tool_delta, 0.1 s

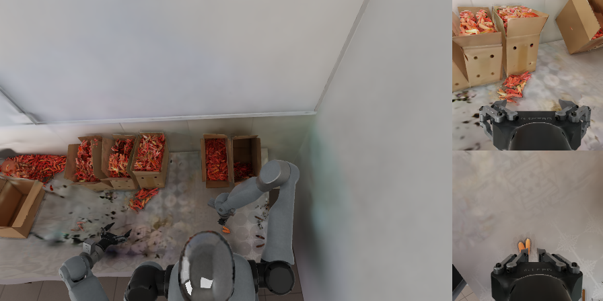R -1 1371 409, 0 100 0, 48 0 88, 16. L -526 1254 357, 27 57 78, 95 0 -33, 102. Camera 1446, 0 83 55, 100 -1 0

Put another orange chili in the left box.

R501492513500500502499 L500500500500500500501
